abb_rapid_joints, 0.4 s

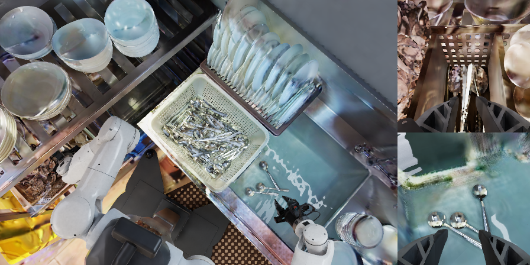R joints 23 9 -45 -90 43 10 51, 353 -427 181, 38 45 -81, 77 -64 0, 36. L joints 6 -85 130 -123 95 -9 -48, 103 559 111, 12 67 -73, 97 -22 -5, 20. Camera 233 -88 1367, 19 9 -98, 45 -89 0
T_ROB_R: MoveAbsJ [23.1,8.6,-44.6,-89.7,42.6,9.7,51.0], vmax, fine, tool0;
T_ROB_R: g_MoveTo 36.3;
T_ROB_L: MoveAbsJ [6.5,-84.9,130.4,-123.4,94.8,-9.4,-47.9], vmax, fine, tool0;
T_ROB_L: g_MoveTo 19.8;

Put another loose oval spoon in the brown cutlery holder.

T_ROB_R: g_MoveTo 37.3;
T_ROB_L: MoveAbsJ [-5.6,-100.3,114.3,-138.2,70.8,-25.0,-41.2], vmax, fine, tool0;
T_ROB_L: g_MoveTo 26.4;
